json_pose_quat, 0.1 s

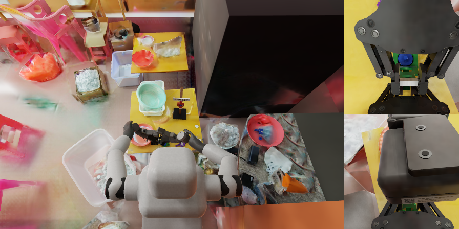R 392 98 73, 21 71 -67, 96 -28 0, 22. L 391 93 16, -19 -69 -70, -96 27 0, 12. Camera -83 4 1414, 46 -1 -89, -2 -100 0
{"right": {"position": [0.392, 0.098, 0.073], "rotation": [0.242, -0.730, -0.551, -0.324], "gripper": 0.022}, "left": {"position": [0.391, 0.093, 0.016], "rotation": [0.306, 0.558, -0.735, 0.235], "gripper": 0.012}}

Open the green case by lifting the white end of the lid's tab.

{"right": {"position": [0.390, 0.099, 0.070], "rotation": [0.243, -0.731, -0.550, -0.322], "gripper": 0.011}, "left": {"position": [0.388, 0.089, 0.016], "rotation": [0.307, 0.555, -0.737, 0.234], "gripper": 0.030}}
